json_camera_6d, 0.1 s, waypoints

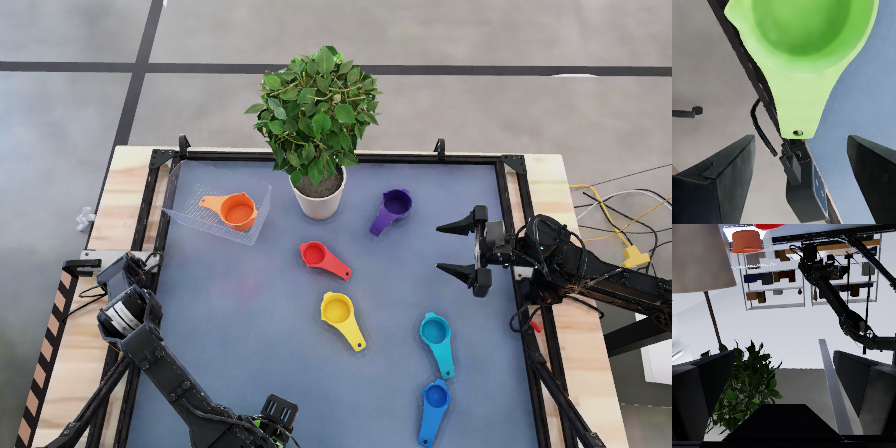R 216 48 926, -99 -7 12, -12 85 -51, 80. L -114 424 832, 15 49 86, 41 -82 40, 50. Camera 1035, 1 -43 -90
{"right": {"position": [0.216, 0.048, 0.926], "rotation": [0.069, 0.516, 0.854, -0.119, 0.854, -0.506], "gripper": 0.080}, "left": {"position": [-0.114, 0.424, 0.832], "rotation": [-0.901, -0.288, 0.323, 0.406, -0.823, 0.398], "gripper": 0.050}}

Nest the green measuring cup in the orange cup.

{"right": {"position": [0.216, 0.048, 0.926], "rotation": [0.070, 0.516, 0.854, -0.119, 0.854, -0.506], "gripper": 0.080}, "left": {"position": [-0.110, 0.437, 0.859], "rotation": [-0.901, -0.288, 0.323, 0.405, -0.824, 0.397], "gripper": 0.050}}
